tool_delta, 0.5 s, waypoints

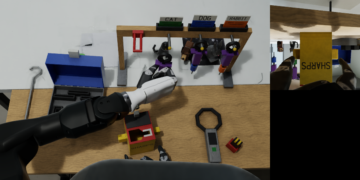R 27 815 208, -22 33 92, -97 0 -23, 86, tips 5 84 162, 3 185 171, 0 109 113, -18 110 112, -34 114 112. L 79 697 427, 18 24 95, 98 5 -20, 21, tips 15 95 167, 16 141 173, 13 100 115, 31 105 113, 47 106 109. Camera 872, 0 89 45, 100 0 0

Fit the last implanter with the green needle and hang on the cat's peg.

R500500500500500500505t500500500i500500500 L510513508497501500479t500500500i500500500
